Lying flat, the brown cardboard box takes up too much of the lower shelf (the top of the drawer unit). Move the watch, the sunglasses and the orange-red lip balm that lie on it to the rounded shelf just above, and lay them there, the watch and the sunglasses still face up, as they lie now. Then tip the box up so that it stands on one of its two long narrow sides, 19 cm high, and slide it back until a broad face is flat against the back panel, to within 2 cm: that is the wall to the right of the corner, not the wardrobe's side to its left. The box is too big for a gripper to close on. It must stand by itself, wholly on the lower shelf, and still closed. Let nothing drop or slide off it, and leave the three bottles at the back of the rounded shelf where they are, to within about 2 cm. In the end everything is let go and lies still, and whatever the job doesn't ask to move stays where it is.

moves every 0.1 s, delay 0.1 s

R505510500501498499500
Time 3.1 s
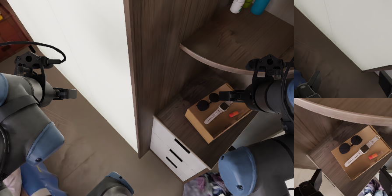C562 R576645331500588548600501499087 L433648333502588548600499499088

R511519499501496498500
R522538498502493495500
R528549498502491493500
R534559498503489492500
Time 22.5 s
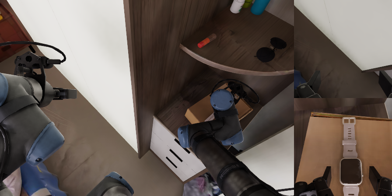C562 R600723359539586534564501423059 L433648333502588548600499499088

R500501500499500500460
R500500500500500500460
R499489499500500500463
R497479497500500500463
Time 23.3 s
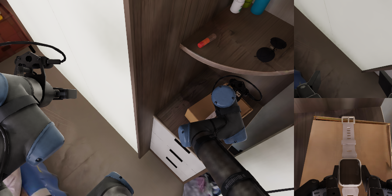C562 R598714357539586533564500423036 L433648333502588548600499499088

hold
hold
R501491491502501499490
R502482482504501498490
R503465465507503496490
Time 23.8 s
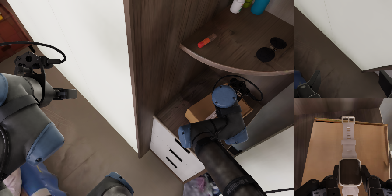C562 R598711355540585535563501423036 L433648333502588548600499499088

R504454456508504495490
R504443449509506494490
R504441451509506494490
R504437455509505495490
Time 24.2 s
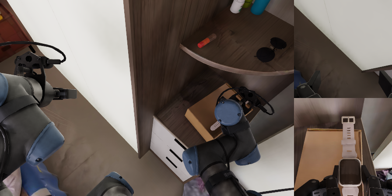C562 R599693338549578540559505419036 L433648333502588548600499499088

R504435458509505496490
R503430465507504497490
R502428470506504497490
R501425480504503497490
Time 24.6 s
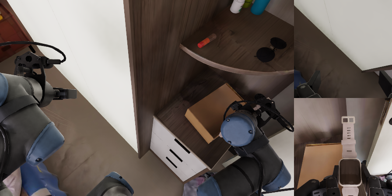C562 R600668324555571544555509417036 L433648333502588548600499499088

R500424486503503498490
R498423500
R497424510499500501490
R496428526496499502490
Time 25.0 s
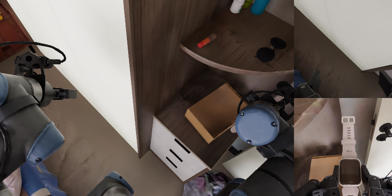C562 R600639322557569544553511416036 L433648333502588548600499499088

R496433534494498503490
R493443548493497504490
R492450555492495504490
R490468566491494505490
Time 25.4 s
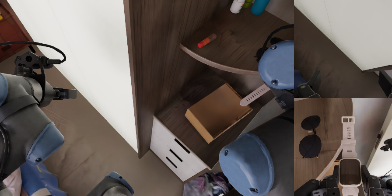C562 R597617338552576540555506417036 L433648333502588548600499499088

R489480571492493505490
R488501575492492505490
R488511574492492505490
R490527565493492504490
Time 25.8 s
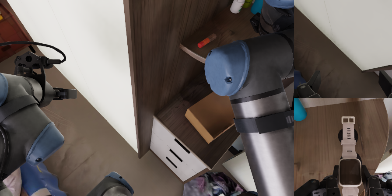C562 R594614365543583537563502422036 L433648333502588548600499499088

R491533556495494504490
R495535532497496502490
R497531516
R500522502
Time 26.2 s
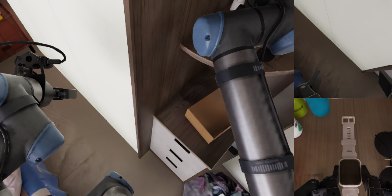C562 R591626379538586535567500426036 L433648333502588548600499499088

R500515501
R500507500500500500521
R500504500500500500521
R500500499500500500521
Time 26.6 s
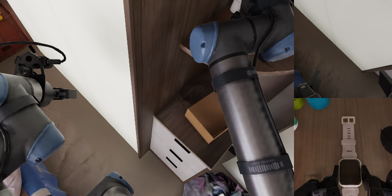C562 R591630380538586535567500426044 L433648333502588548600499499088

R501500499500500500513
hold
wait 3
R499489498 L508507495499499500500
R497477495500499500500 L516515489497497500500
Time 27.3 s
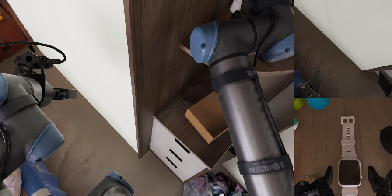C562 R592629379538586535567500426057 L433648333502588548600499499088

R494466477502494500500 L532529479495496500500
R491466461503489501500 L541537473494496500500
R489472440505483501500 L551543468494498500500
R488480433506480501500 L552542468494501500500
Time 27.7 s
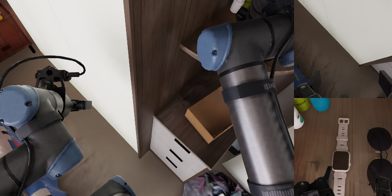C562 R589617367533585542575503434057 L447661324500591541600499504088

R490500428507476500500 L556541469496507499494
R492515430508475500500 L557539471497512499494
R496539441509476499508 L559534475499522499482
R498552451509477498508 L558530478501529499487
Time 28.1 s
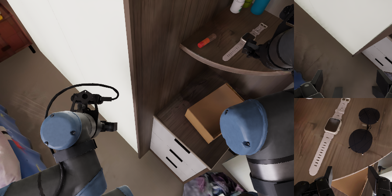C562 R585621342518580558592508461058 L468675313506593537599498490081

R502566467508480497512 L552520485504536498476
R504569476508482497505 L545513490505537497487
R507574489506484498509 L549514495507537496476
R508574495505484498500 L557521497508535495487
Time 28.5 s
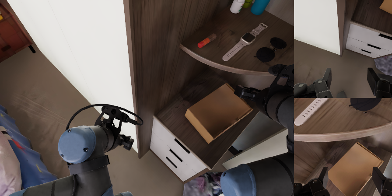C562 R586646332505573569599508485070 L486681308526590535584497446057

R509575505502486497508 L566529499509528494475
R509574511502486497500 L568532500508522494487
R511573521499487497509 L569536501508515493476
R512572525498487498505 L567537502507512493487
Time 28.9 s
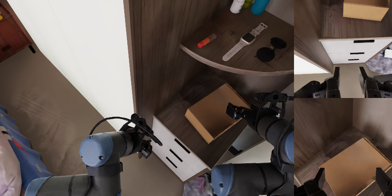C562 R590673335494571571600504504079 L511692308543583534563499422031

R512569533496488497508 L566538502507508492476
R512567537496488497500 L566539502506506492487
R513562543494488497500 L565540502506504492482
R513559546493489497500 L565541502506502493493
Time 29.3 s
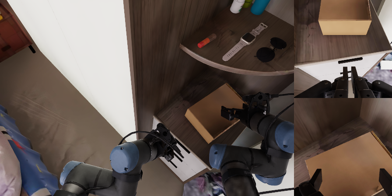C562 R594698349487575565598501519087 L535706309555575537556500417007

R512551547493490497500 L564541502506501493494
R511546545493491497500 L564541503505500492500
R508531534494493498500 L558537504505500492500
R506522525495495499500 L553534503504499493500
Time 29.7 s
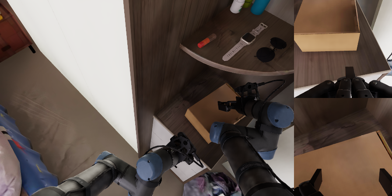C562 R599715365482581556595500530087 L558721310562566542556500417000

R502510512 L539525502503499495500
R501505506 L529519502502499496500
L513509501
L506504500
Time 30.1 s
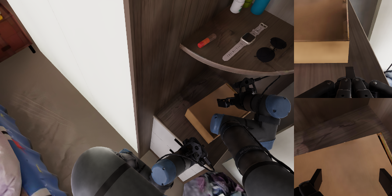C562 R599717368481582554595501532087 L570728311565561544556500417000

hold
hold
R486503524 L505502499500499500500
R473505548499501499500 L511504498500498500500
R466508560497501499500 L517506498500496500500
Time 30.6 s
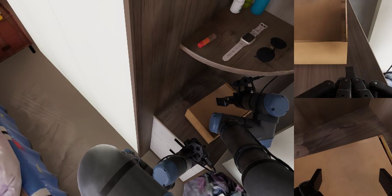C562 R595718375481582554595501532087 L571729310565561545557500418000

R470509552496501498500 L520507500500496500500
R475513539494500498500 L524508503500495500500
R478515532493500497500 L527509506500495500500
R486520519490500497500 L528509510500494500500
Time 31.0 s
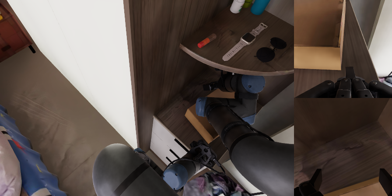C562 R585722392484586548595500531087 L580731311562561549562500422000

R491523512489500496500 L526509513500494500500
R498524502490500496500 L519507515501495499500
R500523499492500497500 L513506516501495499500
R507516490494500498500 L504504517501496499500
